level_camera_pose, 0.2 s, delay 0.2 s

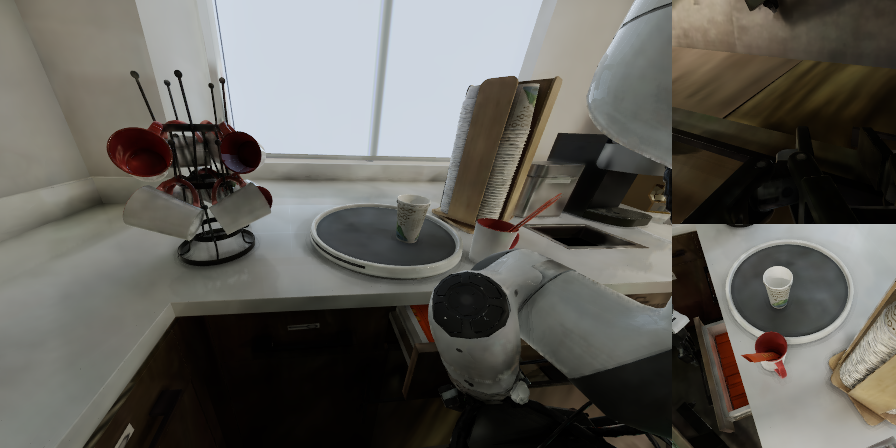R 291 458 234, 45 87 20, -89 46 -2, 36. Camera 326, 1 41 91, 100 -3 0
R573614309545587520411546498036

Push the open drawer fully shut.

R571614333540587528411544491035
